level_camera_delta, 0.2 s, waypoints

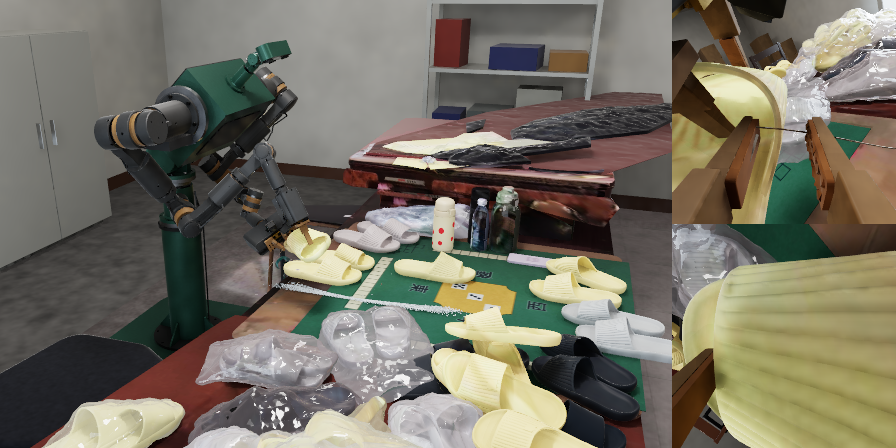R -83 647 1631, 44 85 -28, -28 42 86, 60. L -143 671 1666, 51 2 -86, -78 44 -45, 22. Camera 853, 0 34 94, 100 0 0

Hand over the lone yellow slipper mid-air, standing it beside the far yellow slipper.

R499500501500500500496 L501501498500500501499
